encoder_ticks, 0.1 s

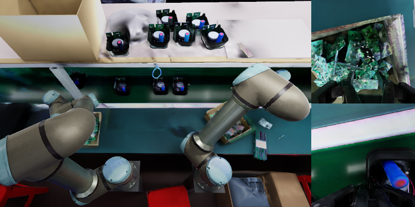R joints 38 -58 103 -152 -78 -39, 564 -631 30, 33 -6 -94, 17 99 0, 4. L joints 120 -83 127 -125 -103 142, 295 483 48, -4 -28 -96, 94 -34 6, 56. Camera -126 37 1038, 50 2 -86, 2 -100 -2
2484,1393,3224,324,1165,1601,4,3408,1109,3497,629,875,3662,56

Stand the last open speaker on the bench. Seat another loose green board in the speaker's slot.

2482,1393,3226,319,1169,1601,0,3408,1109,3497,629,875,3662,54
